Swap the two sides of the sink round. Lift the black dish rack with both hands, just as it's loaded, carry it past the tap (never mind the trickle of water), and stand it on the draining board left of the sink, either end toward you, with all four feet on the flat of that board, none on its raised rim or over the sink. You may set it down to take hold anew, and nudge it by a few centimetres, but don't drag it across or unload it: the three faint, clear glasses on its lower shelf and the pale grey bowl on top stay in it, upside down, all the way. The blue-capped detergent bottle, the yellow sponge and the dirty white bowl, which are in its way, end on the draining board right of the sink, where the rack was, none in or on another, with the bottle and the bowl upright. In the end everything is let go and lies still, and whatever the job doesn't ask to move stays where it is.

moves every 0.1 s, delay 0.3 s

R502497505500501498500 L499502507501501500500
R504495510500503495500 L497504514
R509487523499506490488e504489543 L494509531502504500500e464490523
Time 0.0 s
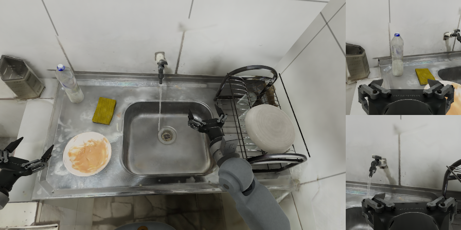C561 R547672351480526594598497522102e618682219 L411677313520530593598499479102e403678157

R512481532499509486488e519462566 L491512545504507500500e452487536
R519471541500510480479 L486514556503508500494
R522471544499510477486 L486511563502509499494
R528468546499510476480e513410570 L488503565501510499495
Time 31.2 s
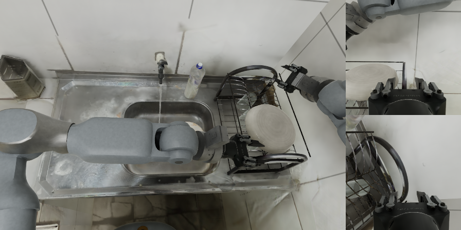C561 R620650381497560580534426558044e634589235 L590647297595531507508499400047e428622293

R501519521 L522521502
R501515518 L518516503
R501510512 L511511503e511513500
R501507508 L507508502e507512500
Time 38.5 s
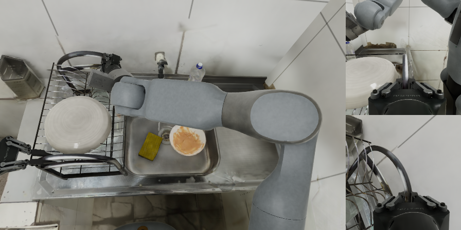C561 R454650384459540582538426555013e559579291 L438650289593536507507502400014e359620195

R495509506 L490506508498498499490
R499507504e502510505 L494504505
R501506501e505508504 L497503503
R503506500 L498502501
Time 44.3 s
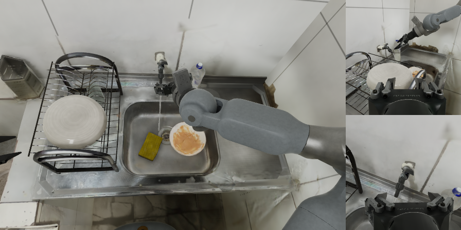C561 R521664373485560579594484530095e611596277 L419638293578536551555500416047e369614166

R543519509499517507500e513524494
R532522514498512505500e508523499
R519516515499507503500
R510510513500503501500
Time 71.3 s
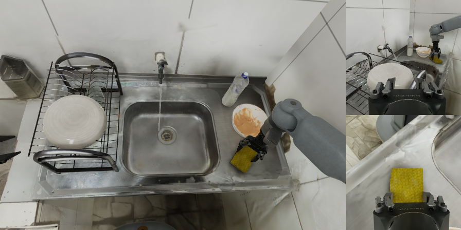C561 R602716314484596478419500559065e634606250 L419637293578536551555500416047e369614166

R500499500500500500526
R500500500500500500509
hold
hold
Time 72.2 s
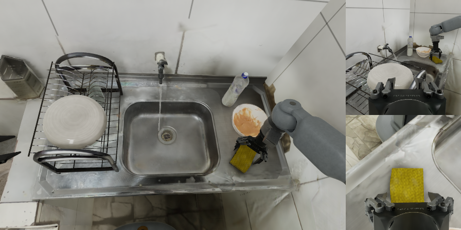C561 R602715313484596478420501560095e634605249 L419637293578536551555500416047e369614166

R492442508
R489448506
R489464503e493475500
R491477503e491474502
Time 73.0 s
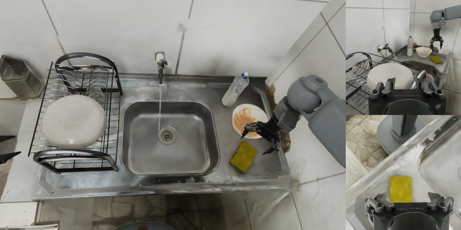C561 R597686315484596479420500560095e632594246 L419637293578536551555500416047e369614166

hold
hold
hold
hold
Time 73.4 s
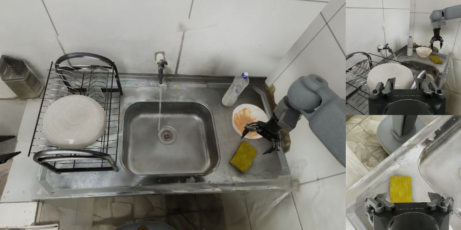C561 R597686315484596478420500560095e632594246 L419637293578536551555500416047e369614166

hold
hold
hold
hold
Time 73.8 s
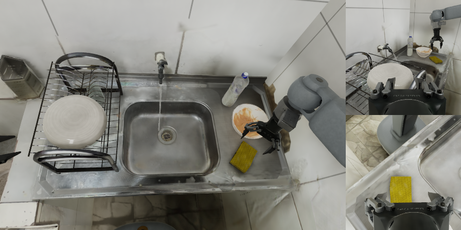C561 R597686315484596478420500560095e632593246 L419637293578536551555500416047e369614166

hold
hold
hold
hold
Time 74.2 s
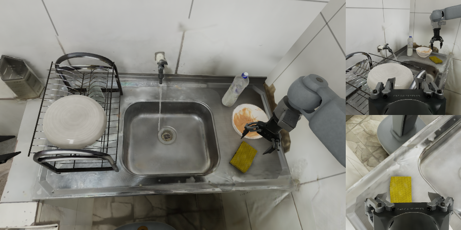C561 R597686315484596478420500560095e632593246 L419637293578536551555500416047e369614166

done
